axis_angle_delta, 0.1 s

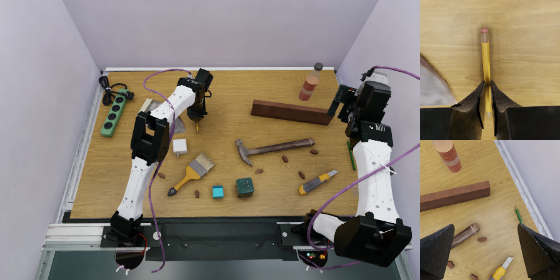R 338 -412 264, 81 -35 -48, -39 -92 1, 82. L 473 89 23, 35 3 -94, 6 -100 -1, 6. Camera -163 35 942, 50 0 -87, -1 -100 0

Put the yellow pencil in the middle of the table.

right position: -9.6 -2.0 -0.3; rotation: 0.07 0.00 -1.00 11.8; gripper: 8.2
left position: 1.1 -1.1 -0.7; rotation: -0.57 -0.58 -0.59 4.4; gripper: 0.0
